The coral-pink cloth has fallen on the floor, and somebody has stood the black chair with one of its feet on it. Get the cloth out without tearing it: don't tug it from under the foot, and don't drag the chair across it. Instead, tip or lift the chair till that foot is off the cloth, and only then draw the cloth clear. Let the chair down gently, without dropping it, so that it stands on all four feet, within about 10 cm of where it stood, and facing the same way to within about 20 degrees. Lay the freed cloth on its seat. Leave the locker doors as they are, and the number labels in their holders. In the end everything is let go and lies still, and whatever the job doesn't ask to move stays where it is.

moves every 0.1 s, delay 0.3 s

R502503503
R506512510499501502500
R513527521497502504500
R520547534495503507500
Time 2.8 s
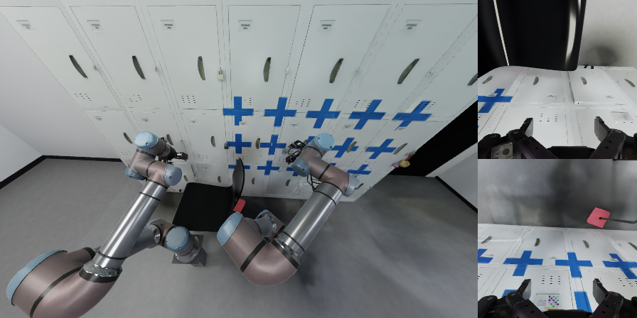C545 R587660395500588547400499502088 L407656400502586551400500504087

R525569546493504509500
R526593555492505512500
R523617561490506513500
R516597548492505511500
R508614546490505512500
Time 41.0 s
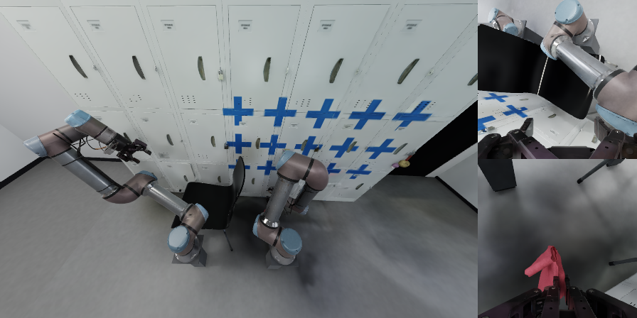C545 R567798395472596500412474541009 L369643387549587509416550477087

hold
hold
hold
hold
hold
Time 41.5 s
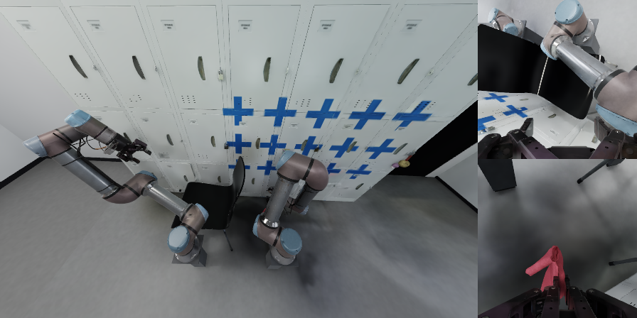C545 R567798395472596500412474541009 L369643387549587509416550477087

hold
hold
hold
hold
hold
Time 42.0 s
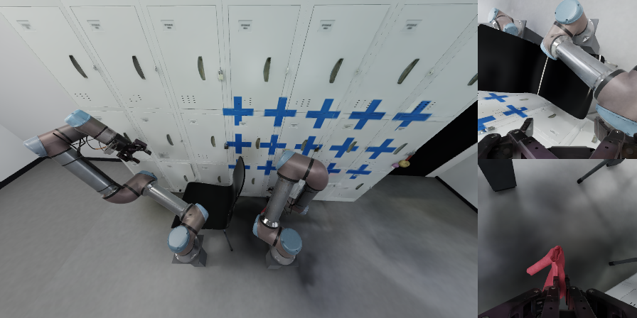C545 R567798395472596500412474541009 L369643387549587509416550477087

hold
hold
hold
hold
L499500498
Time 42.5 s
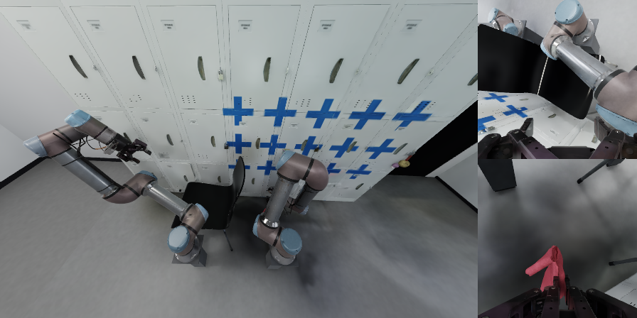C545 R567798395472596500412474541009 L369643387549587509416550477087

L495498493501500500500
L490495485502500501500
L485491474503499502500
L479487463503499502500
L475483451504499503500
L473480440505499504500
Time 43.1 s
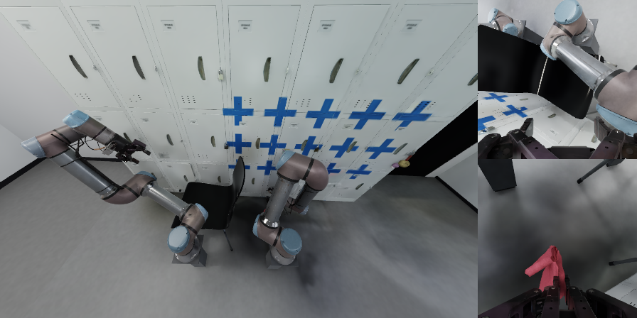C545 R567798395472596500412474541009 L368643385549587510416550477087

L473477429505499504500
L475474420506498505500
L479471412506498505500
L486469406506498506500
L494468402506498506500
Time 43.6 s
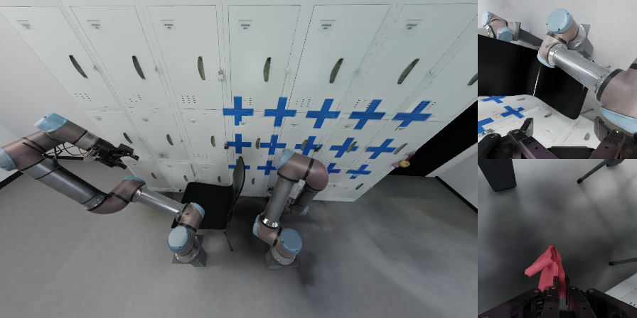C545 R567798395472596500412474541009 L361638370546588514415548479087

L504467400506498506500
L514466401506498506500
L525465404506498506500
L535465410506498507500
L544466417506498507500
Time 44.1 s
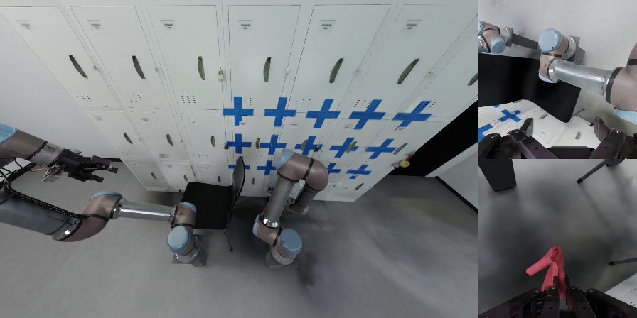C545 R567798395472596500412474541009 L356629342540589521412544480087

L552467427506498506500
L558468439506499506500
L561469451506499506500
L563470464506499506500
L562472477506498506500
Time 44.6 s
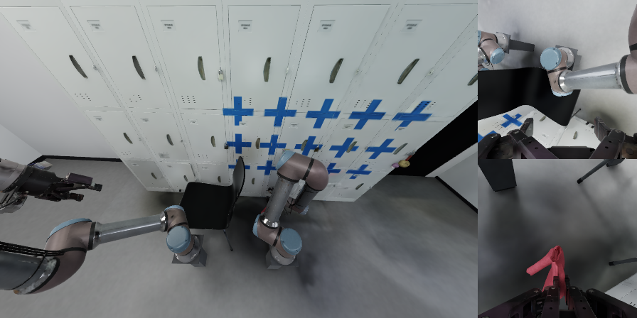C545 R567798395472596500412474541009 L367618315533590528410539480087

L559474489507498505500
L555476500507498505500
L548478509507498505500
L541479516507498506500
L533481522506498506500
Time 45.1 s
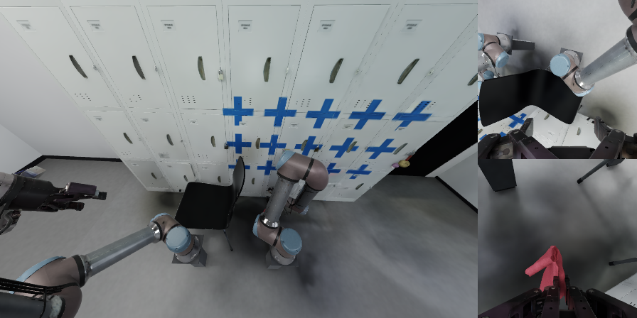C545 R567798395472596500412474541009 L385609304527590534408534481087

L526483526506498506500
L518485528506499506500
L512487528506499505500
L506489527506499505500
L502491525505499505500
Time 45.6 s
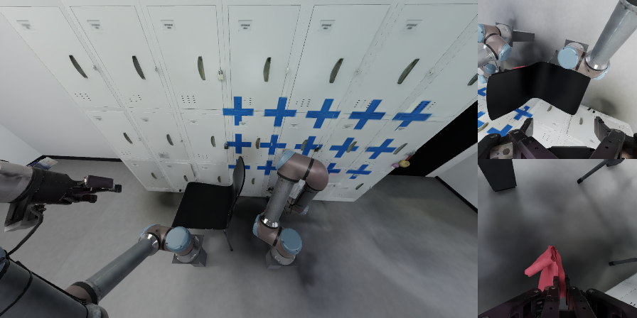C545 R567798395472596500412474541009 L397603308521589540407530481087

L499492522504499505500
L497494519504499504500
L496495515503499503500
L496497511502499502500
L498498507
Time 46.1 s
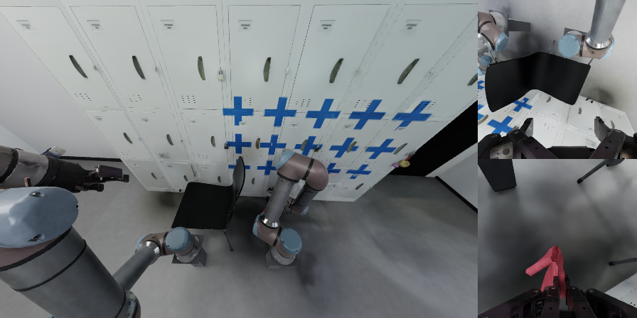C545 R567798395472596500412474541009 L399600316515588545405526482087

L499499504
L500499502
hold
hold
hold
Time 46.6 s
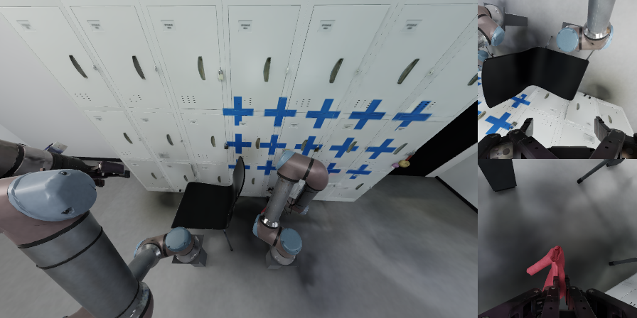C545 R567798395472596500412474541009 L399599319513587547405524481087

hold
hold
R502498502
R505494506
R511486512500502500491
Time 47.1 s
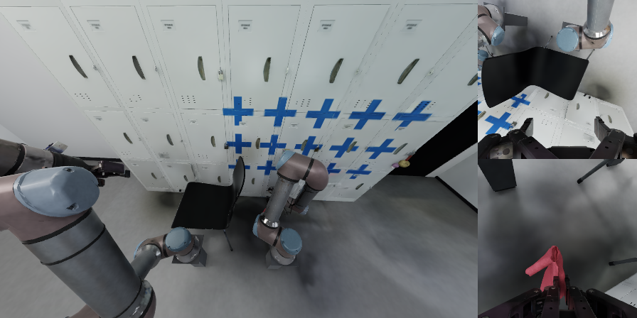C545 R567798395472596500412474541009 L399599319513587547405524481087

R519475519501503499491
R527463525501505498491
R534450531502507497491
R540435534503509496491
R544421535503510496491
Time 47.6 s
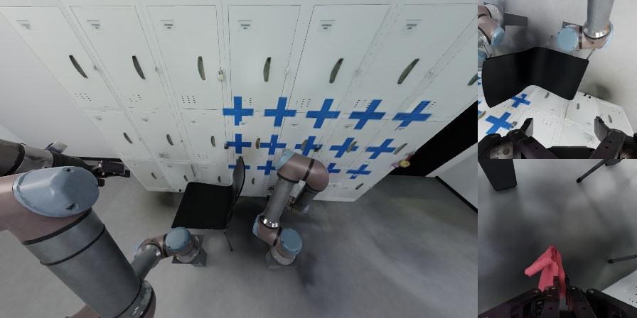C545 R569795397472596501413474542009 L399599319513587547405524481087

R547406534503511495491
R547391530504512495491
R546377522504513494491
R534401514503510496491
R530392506503511495491
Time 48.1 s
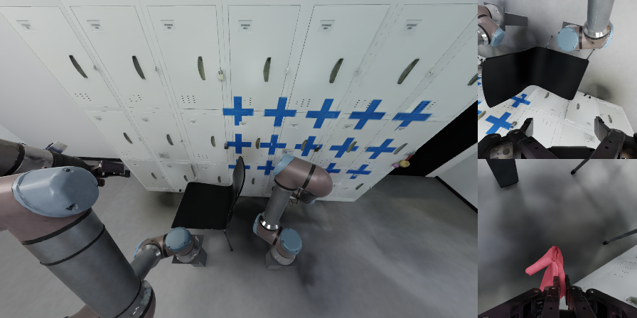C545 R581775407476597506416476549009 L399599319513587547405524481087

R525383496504512495491
R520366486504513495491
R514392485503511496491
R507384474504511496491
R498379463504512495491
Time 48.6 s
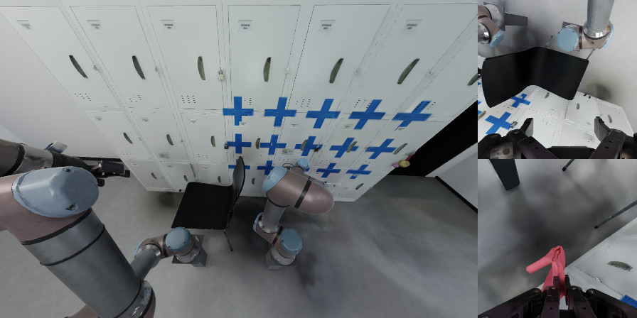C545 R592742412482598512421479558009 L399599319513587547405524481087

R496404468503509496491
R488396457503510496491
R478393446503511495491
R467387433504513495491
R471411444503510496491
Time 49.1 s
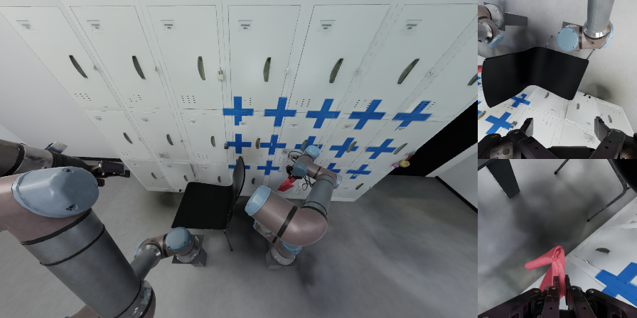C545 R594707404488598517427480566009 L399599319513587547405524481087

R463415436504511496491
R456421431503510496491
R447424424504511496491
R441429420504511496491
R438439421503511496491
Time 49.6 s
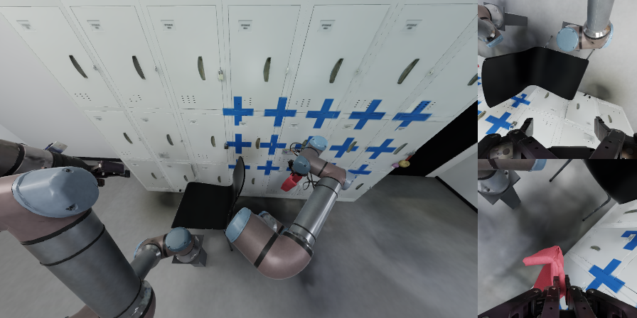C545 R586677387495597522434480573009 L399599319513587547405524481087

R440451426503510496491
R445463436503508497491
R455473447502506497491
R466482462502505498491
R478490475501503499491
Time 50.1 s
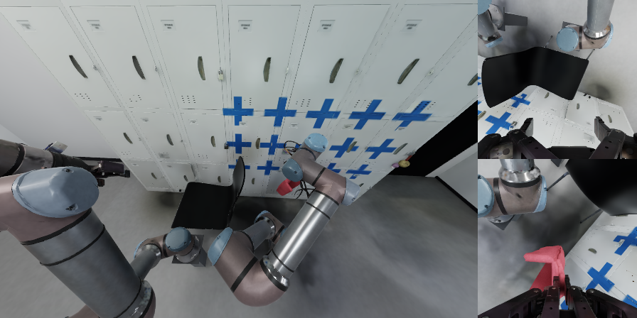C545 R569657365501597525442480579009 L399599319513587547405524481087

R488494486
R494497493
R497498497
R499499499
hold
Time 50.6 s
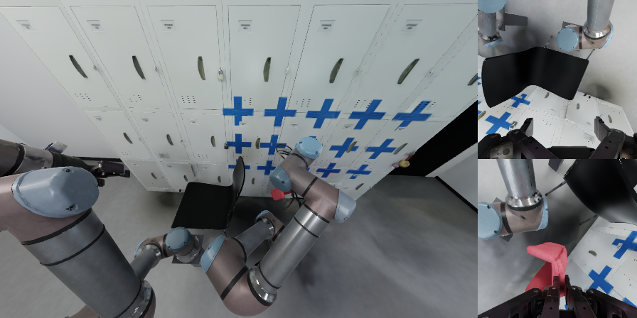C545 R560652354504596527445480581009 L399599319513587547405524481087

hold
hold
hold
hold
hold
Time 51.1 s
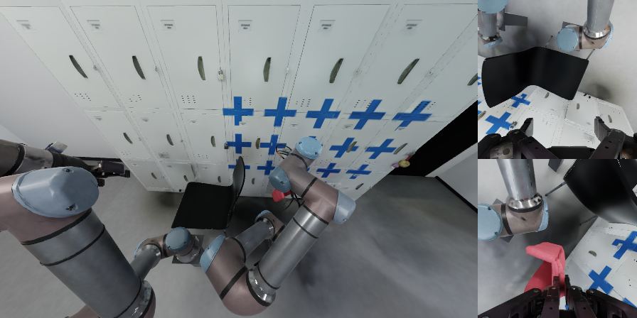C545 R559651353504596527445480581009 L399599319513587547405524481087

R500498500
R499493501
R498484503500501501491
R497474506499502501491
R496463509499503502491
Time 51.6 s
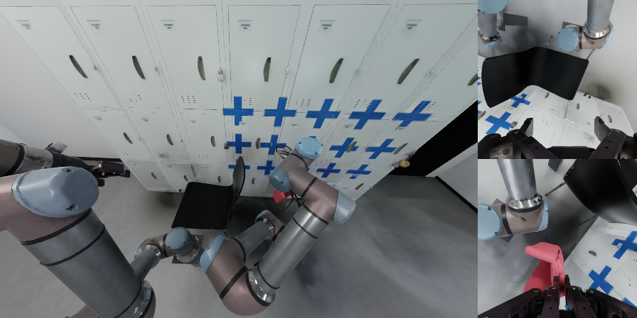C545 R559651353504596527445479581009 L399599319513587547405524481087

R494454513499504502491
R491445519499505503491
R488439525499506503491
R483435532499507504491
R477432539500507504491
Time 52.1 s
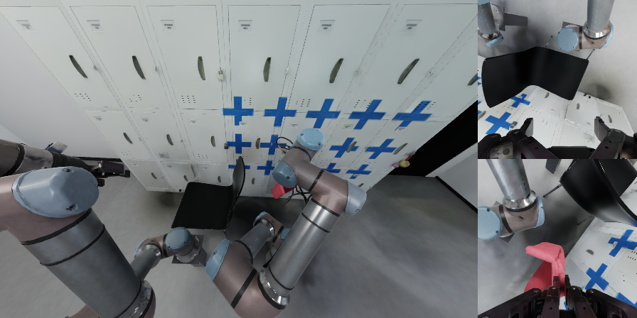C545 R558644354504596527447479582009 L399599319513587547405524481087

R470432545500507504491
R461434551501508504491
R450437555501508504491
R438442557501508504491
R426448557502508505491
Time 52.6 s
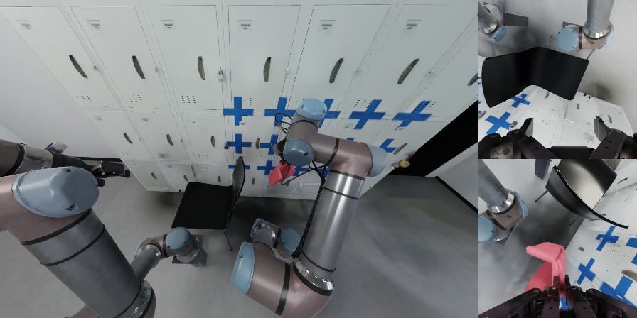C545 R553622364502596526454477586009 L399599319513587547405524481087

R415454554502508505491
R406462548502508506491
R399469541502508506491
R395475533502507506491
R395482524502507506491
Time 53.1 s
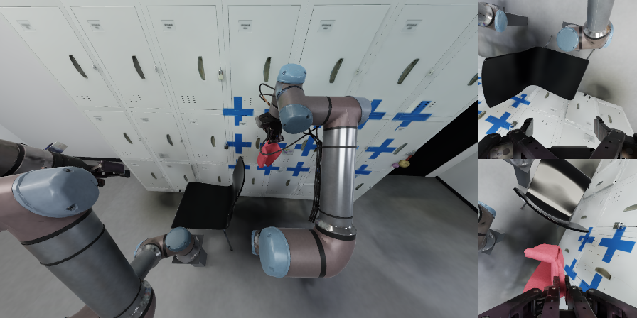C545 R534605381499596528462474589009 L399599319513587547405524481087

R398487515502506506491
R405492508502505505491
R416495502501504505491
R431498499501503504491
R449500498501503503491
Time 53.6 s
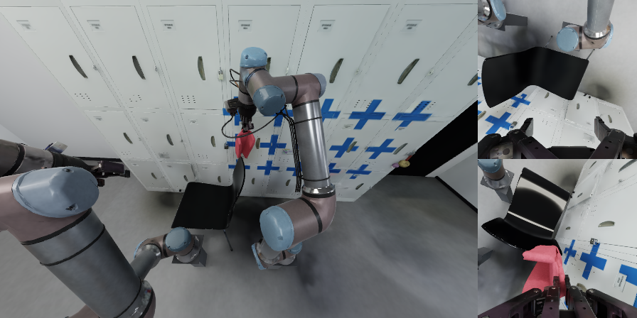C545 R504597391495595530471470591009 L399599319513587547405524481087

R467501498
R481501499
R490501500
R495501500
R497501500
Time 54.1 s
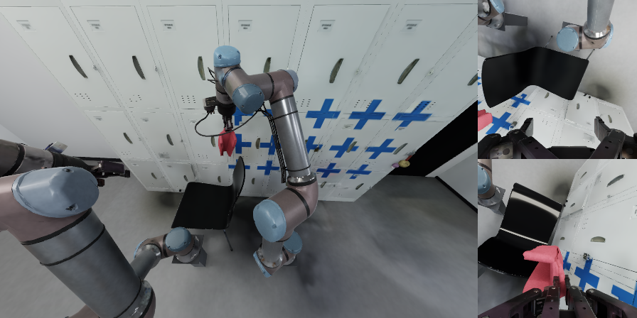C545 R485596391493595532475468591009 L399599319513587547405524481087

R498501501
R499501501
hold
hold
hold
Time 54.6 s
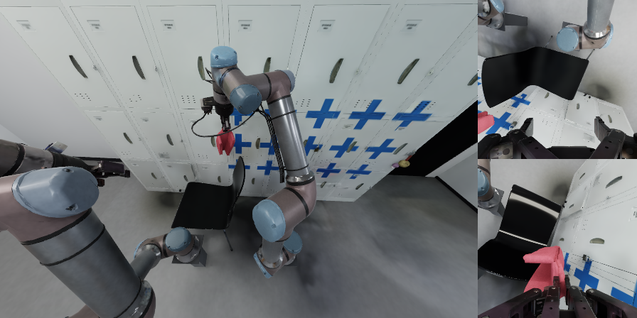C545 R483596390492594532476467591009 L399599319513587547405524481087

R499502501
R494508505499502500491
R486518511498505500491
R477530517497510500491
R467544523496514500491
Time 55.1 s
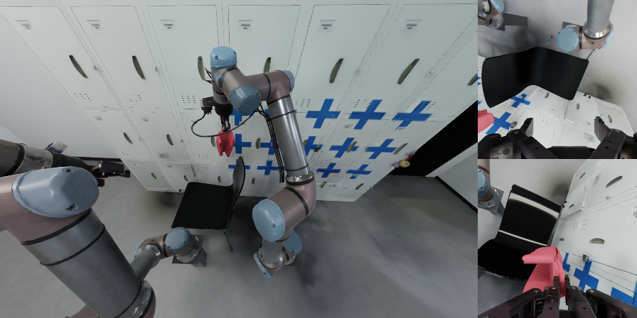C545 R483596391493594532476467591009 L399599319513587547405524481087

R457558527496518500491
R449572529496521500491
R441586529496524499491
R436599526497527499491
R433610521498529498491
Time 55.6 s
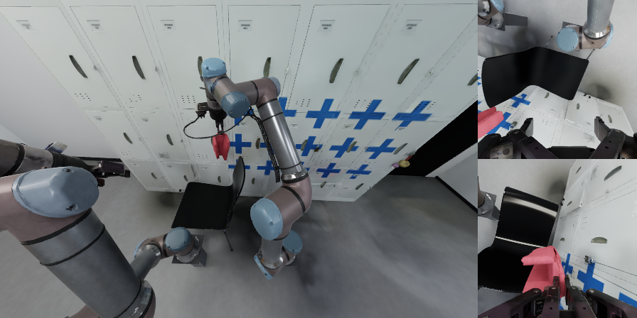C545 R477604395495595530484470594009 L399599319513587547405524481087

R448587514499523498491
R448594508500523498491
R449601502501524498491
R446613496501527498491
R458592495501521498491
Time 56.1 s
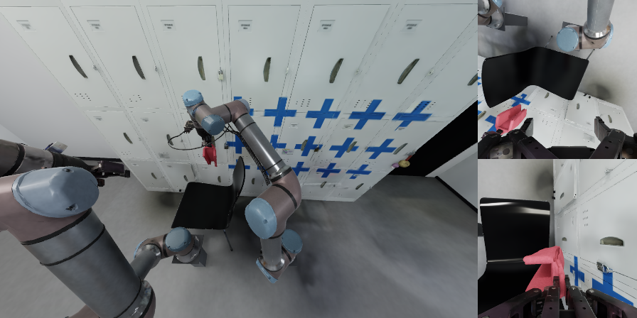C545 R457634404505596527511473596009 L399599319513587547405524481087

R459597489502522498491
R462600484503522498491
R464608478505524498491
R467611473506524498491
R472607470506523498491
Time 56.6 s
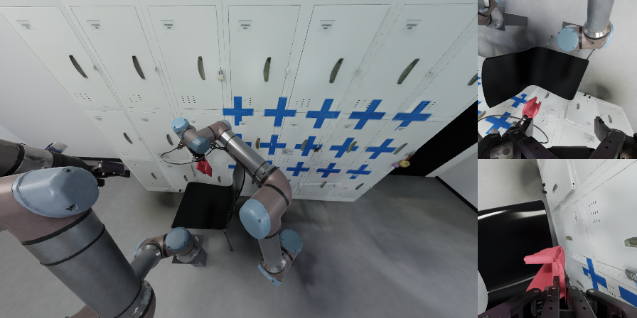C545 R444661404512596526532472591009 L399599319513587547405524481087

R478598469506521498491
R483584471506518499491
R489568475505515499491
R493550481504511499491
R496532488503507500491
